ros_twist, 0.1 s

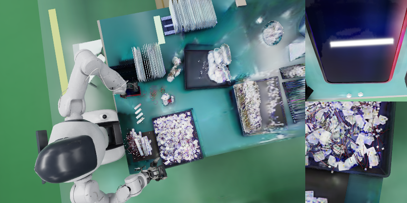R 453 -238 212, 79 13 -61, 16 -99 0, 121. L 258 346 16, 0 1 -100, -6 -100 -1, 89. Camera 440 71 1373, 2 12 -99, 98 -19 0

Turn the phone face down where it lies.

right_twist: {linear: {x: 0.000, y: 0.000, z: 0.000}, angular: {x: 0.00, y: 0.00, z: 0.00}}
right_gripper: {position: 0.121}
left_twist: {linear: {x: 0.118, y: -0.008, z: -0.006}, angular: {x: 0.00, y: 0.00, z: 0.00}}
left_gripper: {position: 0.090}
